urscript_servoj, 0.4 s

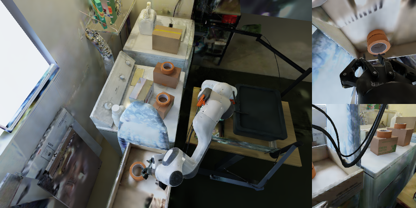R joints 83 41 -22 -68 -23 107 95, 399 641 163, 53 -21 -82, 37 93 1, 52. Camera 277 834 1257, 13 -50 -85, -97 -24 -1
servoj([1.4483, 0.7171, -0.3774, -1.1926, -0.4010, 1.8652, 1.6513])
rq_move(105)

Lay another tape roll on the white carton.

servoj([1.4281, 0.7422, -0.3769, -1.2857, -0.4071, 1.9839, 1.6853])
